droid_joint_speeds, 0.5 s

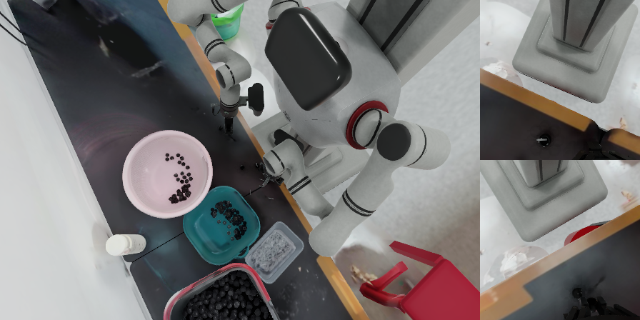R joints 40 95 -151 -116 -141 -85 119, 194 -127 39, 9 5 -99, 46 88 9, 15. L joints -38 -107 147 107 136 90 -109, 153 96 21, -5 -3 -100, -39 92 -1, 0. Camera 346 219 1046, -13 -22 -97, -86 50 0

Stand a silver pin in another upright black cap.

[-0.37, -0.22, 0.20, -0.01, 0.19, 0.53, -0.27, 0.86, 0.28, 0.22, -0.22, 0.16, -0.07, -0.25, -0.02, 1.00]
